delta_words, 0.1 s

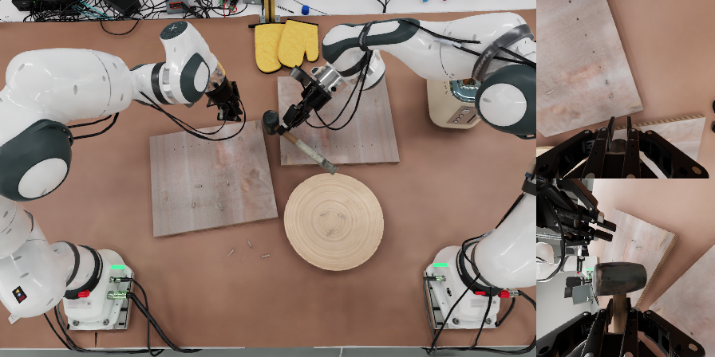R 17 908 499, -68 51 -52, 36 86 38, 25. L -122 910 558, 30 95 -5, 19 -1 98, 23. Camera 1034, -3 93 35, 100 3 0

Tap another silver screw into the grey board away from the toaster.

R right 0 tipaway 0 close 24 L left 2 up 23 near 19 tipaway 2 ccw 5 tipleft 19 open 7
